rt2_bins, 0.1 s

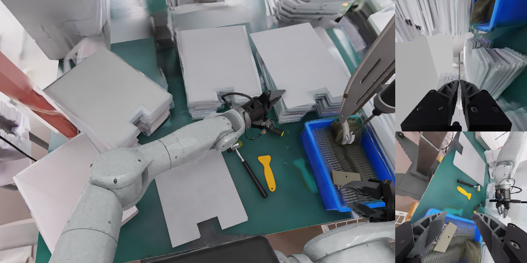R 110 -413 162, 51 46 -73, 73 23 65, 57. L 456 -355 154, 37 -93 -3, -1 3 -100, 2. Camera 97 0 790, 40 -9 -91, -21 -98 0

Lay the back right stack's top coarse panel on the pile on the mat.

0 128 128 128 128 128 128 67 127 133 129 128 128 128 255
